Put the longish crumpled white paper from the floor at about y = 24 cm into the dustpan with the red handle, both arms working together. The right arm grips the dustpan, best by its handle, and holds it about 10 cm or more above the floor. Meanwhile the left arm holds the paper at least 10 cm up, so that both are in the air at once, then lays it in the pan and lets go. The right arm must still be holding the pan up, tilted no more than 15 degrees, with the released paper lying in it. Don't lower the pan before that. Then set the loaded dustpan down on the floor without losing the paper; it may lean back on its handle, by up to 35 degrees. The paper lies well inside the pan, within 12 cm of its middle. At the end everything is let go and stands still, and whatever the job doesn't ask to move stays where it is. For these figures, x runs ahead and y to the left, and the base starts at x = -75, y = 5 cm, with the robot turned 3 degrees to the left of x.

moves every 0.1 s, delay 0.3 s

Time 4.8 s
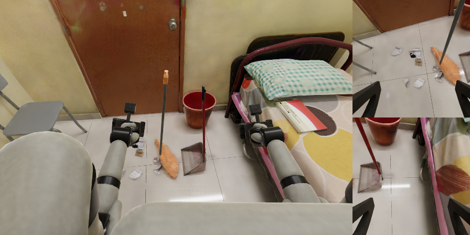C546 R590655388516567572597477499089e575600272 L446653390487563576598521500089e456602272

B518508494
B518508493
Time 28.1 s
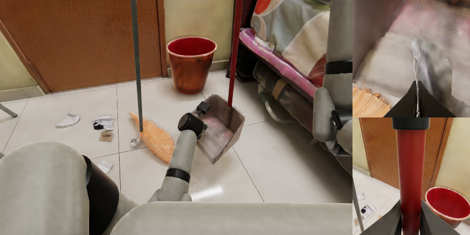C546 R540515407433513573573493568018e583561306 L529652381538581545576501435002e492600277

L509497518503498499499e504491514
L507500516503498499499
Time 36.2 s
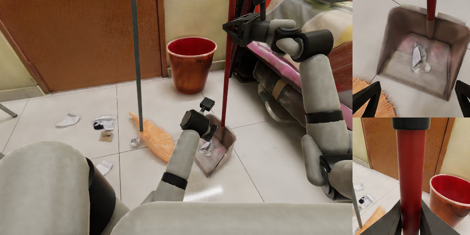C546 R540548406432512572572493569018e583581293 L527639373536579549579501439089e485603272

R500500500500500500533
R500500500500500500528
R500502500500500500508
R500502500
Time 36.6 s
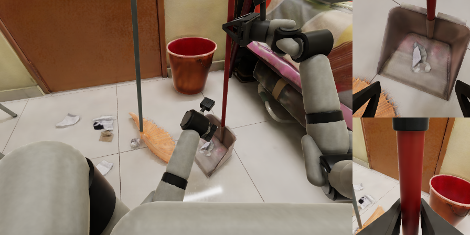C546 R540548406432512572572492569042e583581293 L527639373536579549579501439089e485603272

hold
hold
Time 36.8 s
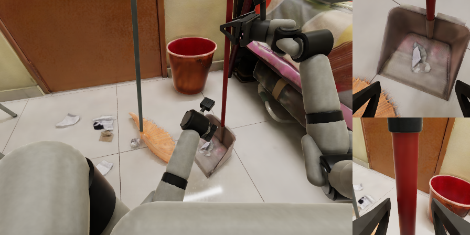C546 R540548406432512573572492569049e583581293 L527639373536579549579501439089e485603272

R507499493500500500521
R515498485500500500521
R522494480499500500522
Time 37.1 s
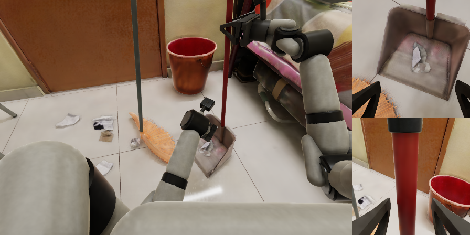C546 R540548406432512573572492569049e583581293 L527639373536579549579501439089e485603272

R519493480498499500511
R514492482499499501506
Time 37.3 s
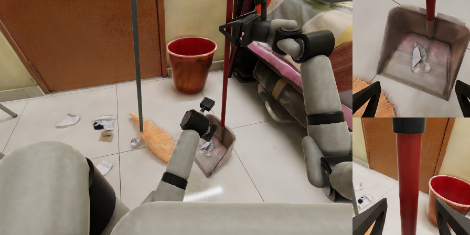C546 R543546404433511574573490568068e585582291 L527639373536579549579501439089e485603272

R511494486
R512491485499499501511
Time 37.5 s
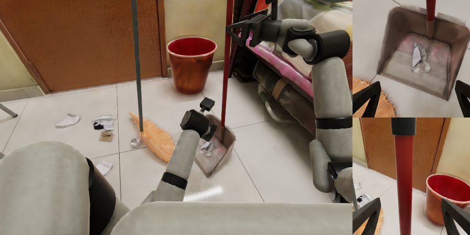C546 R546545401434512574573491567076e587582290 L527639373536579549579501439089e485603272

R516485482499499500511
R511487487499499500507
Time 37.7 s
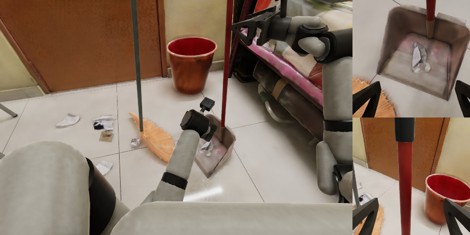C546 R549543398434511574573491567078e588583288 L527639373536579549579501439089e485603272

R502496494
R496502498
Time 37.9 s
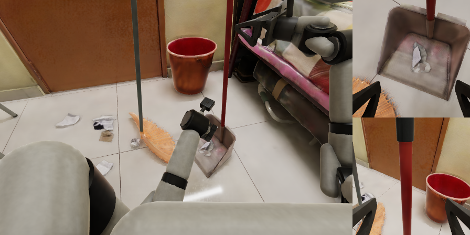C546 R552542395434512574573491567085e589583287 L527639373536579549579501439089e485603272

R497501498
R497501498
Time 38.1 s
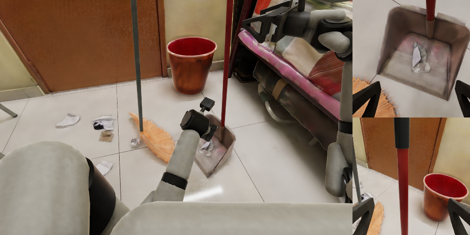C546 R555539393434512574574491567089e591582286 L527639373536579549579501439089e485603272

hold
hold
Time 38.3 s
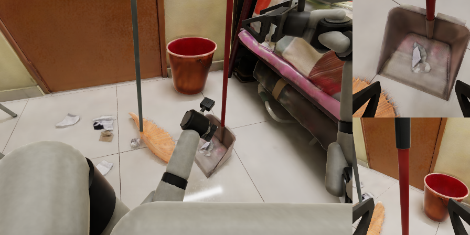C546 R554539393434512574573491567089e591582286 L527639373536579549579501439089e485603272

hold
hold
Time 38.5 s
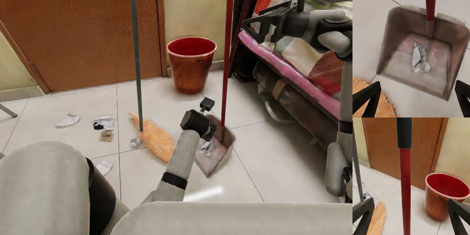C546 R554539393433512573573492568089e591582286 L527639373536579549579501439089e485603272

hold
hold
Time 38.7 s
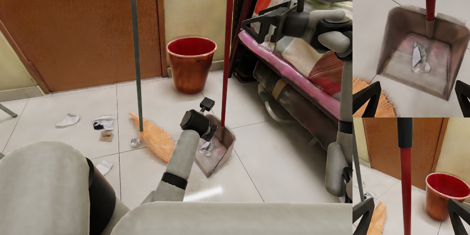C546 R554539392433512573573492568089e591582286 L527639373536579549579501439089e485603272

hold
hold
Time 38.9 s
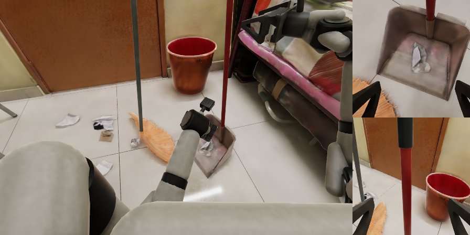C546 R554539392433512573573492568089e591582286 L527639373536579549579501439089e485603272

hold
hold
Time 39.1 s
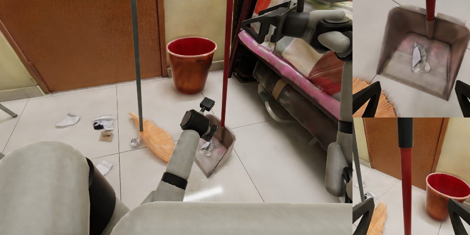C546 R554539392433512573573492568089e591582286 L527639373536579549579501439089e485603272

hold
hold
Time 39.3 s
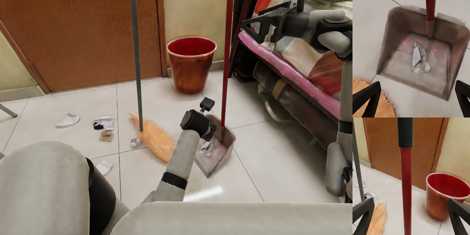C546 R554539392433512573573492568089e591582286 L527639373536579549579501439089e485603272

hold
hold
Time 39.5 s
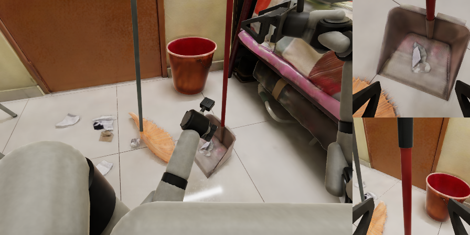C546 R554539392433512573573492568089e591582286 L527639373536579549579501439089e485603272

done
